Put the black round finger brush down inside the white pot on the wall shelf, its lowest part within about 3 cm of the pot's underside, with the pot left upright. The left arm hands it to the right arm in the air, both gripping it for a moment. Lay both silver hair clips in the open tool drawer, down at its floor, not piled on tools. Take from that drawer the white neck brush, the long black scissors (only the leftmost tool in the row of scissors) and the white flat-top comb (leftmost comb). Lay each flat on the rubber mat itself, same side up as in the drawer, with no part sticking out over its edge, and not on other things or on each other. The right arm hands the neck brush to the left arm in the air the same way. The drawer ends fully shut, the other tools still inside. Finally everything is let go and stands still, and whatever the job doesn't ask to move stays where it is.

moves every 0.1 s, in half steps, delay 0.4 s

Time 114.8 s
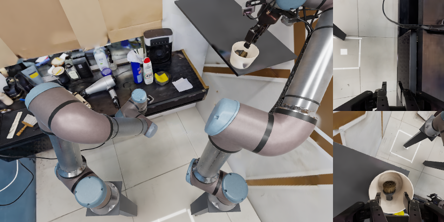C558 R589623419490599510426500433049 L460760412492597522466477591025

hold
hold
hold
hold
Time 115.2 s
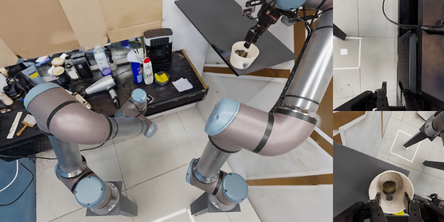C558 R589623419490599510426500433049 L460759412492597522466477591025

hold
hold
hold
hold
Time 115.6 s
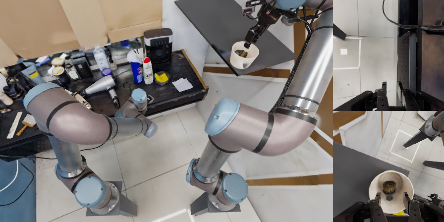C558 R589623419490599510426500433049 L460759412492597522466477591025

hold
hold
hold
hold
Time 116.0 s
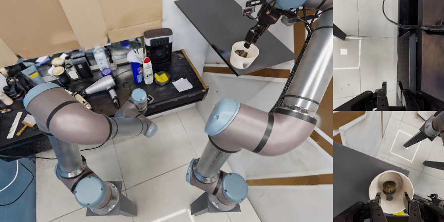C558 R589623419490599510426500433049 L460759412492597522466477591025

hold
hold
hold
hold
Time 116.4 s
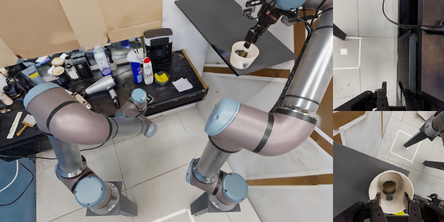C558 R589623419490599510426500433049 L460759412492597522466477591025

done
